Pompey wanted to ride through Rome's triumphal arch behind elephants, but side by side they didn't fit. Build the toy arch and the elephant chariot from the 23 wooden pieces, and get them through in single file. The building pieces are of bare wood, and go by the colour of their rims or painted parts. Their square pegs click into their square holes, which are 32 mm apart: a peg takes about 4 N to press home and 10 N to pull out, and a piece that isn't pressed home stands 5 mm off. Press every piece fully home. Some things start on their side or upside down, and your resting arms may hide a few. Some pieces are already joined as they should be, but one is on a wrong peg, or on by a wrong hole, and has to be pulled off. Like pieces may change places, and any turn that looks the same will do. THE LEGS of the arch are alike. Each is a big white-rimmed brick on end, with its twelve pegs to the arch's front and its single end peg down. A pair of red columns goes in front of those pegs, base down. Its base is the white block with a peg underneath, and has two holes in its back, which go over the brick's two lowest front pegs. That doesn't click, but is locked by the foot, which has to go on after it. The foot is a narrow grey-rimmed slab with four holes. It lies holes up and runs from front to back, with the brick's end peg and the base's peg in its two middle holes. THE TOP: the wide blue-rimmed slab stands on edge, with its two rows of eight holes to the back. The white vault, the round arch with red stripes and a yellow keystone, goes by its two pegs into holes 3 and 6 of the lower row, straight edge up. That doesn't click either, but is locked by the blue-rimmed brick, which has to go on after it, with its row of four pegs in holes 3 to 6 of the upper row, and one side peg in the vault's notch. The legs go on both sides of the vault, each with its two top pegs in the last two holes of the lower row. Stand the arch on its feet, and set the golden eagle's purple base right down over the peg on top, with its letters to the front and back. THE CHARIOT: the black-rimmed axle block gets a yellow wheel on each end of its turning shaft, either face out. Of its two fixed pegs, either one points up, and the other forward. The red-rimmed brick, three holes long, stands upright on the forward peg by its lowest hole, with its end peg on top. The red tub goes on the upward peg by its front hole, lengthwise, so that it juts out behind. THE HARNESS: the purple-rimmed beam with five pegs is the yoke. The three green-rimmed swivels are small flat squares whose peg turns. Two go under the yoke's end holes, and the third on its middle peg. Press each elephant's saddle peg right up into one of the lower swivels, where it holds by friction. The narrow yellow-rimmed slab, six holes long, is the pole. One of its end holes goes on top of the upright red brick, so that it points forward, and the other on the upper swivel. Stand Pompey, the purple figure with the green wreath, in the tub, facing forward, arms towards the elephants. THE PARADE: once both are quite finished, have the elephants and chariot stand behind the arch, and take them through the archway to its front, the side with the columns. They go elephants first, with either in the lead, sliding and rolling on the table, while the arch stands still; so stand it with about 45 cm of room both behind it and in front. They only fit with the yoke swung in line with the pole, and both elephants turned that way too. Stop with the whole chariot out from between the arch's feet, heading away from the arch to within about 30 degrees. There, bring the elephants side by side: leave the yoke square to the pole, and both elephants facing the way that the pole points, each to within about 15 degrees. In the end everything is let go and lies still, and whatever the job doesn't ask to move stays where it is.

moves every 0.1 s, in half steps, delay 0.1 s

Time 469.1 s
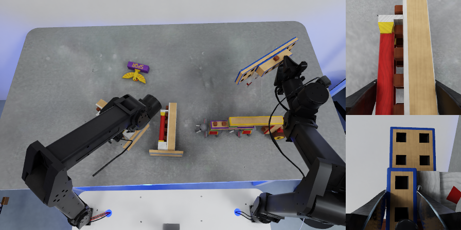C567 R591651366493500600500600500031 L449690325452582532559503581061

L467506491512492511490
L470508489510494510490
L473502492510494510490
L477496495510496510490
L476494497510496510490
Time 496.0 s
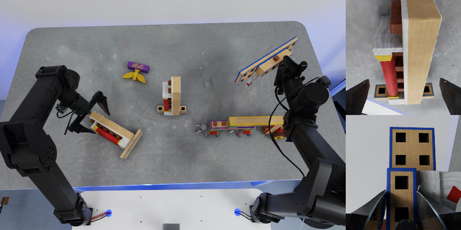C567 R591651366493500600500600500031 L433694325543587476553498585082

L501500496
L501498496
L503498497
hold
hold
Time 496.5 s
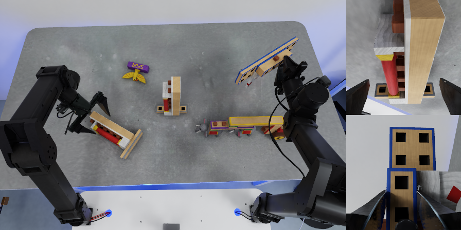C567 R591651366493500600500600500031 L433694325543587474552499585082

hold
L504506499
L507514495
L513526495
L516530493
L515526495
L509516498
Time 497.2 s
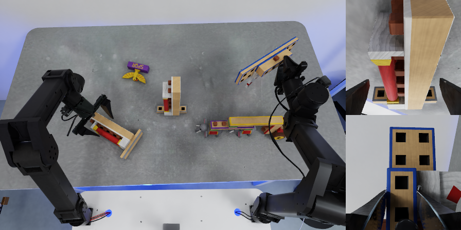C567 R591651366493500600500600500031 L436698324543586473552500585082

L507512497
L507514495
L507514495
L507514497
L507514495
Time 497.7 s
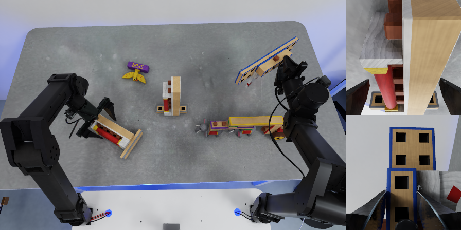C567 R591651366493500600500600500031 L438702323543586473552500585082

L507512495
L504506499
hold
hold
hold
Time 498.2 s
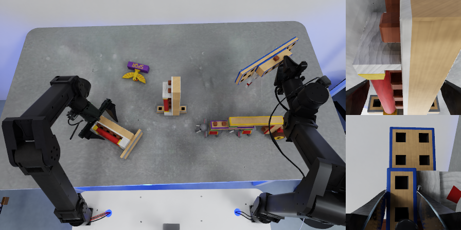C567 R591651366493500600500600500031 L439703322543586474552500585082

L498500498502500500460
L498500498500500500460
L500500500500500500460
L500500500500500500460
L500500500500500500460
